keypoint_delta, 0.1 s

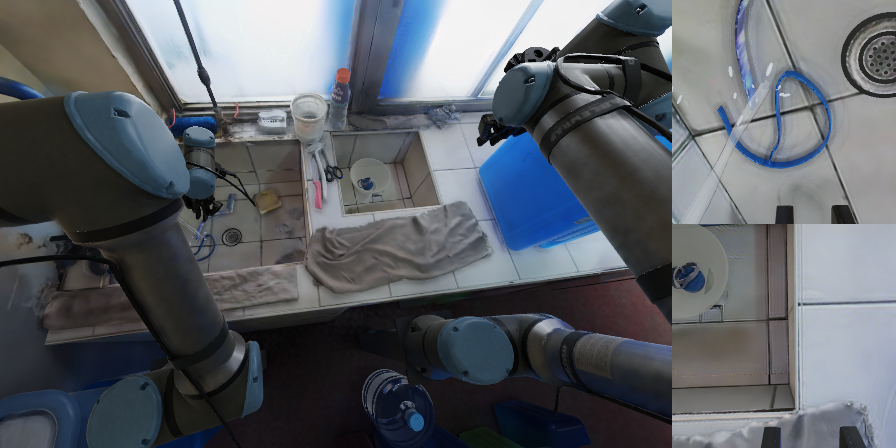R 411 480 440, -2 98 17, 99 0 12, 29. L -390 853 376, -24 92 -31, 95 17 -25, 20. Camera 1049, 7 92 39, 100 -8 0

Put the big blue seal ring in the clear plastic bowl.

R500500500496500499504500501 L460566492513498490503498488
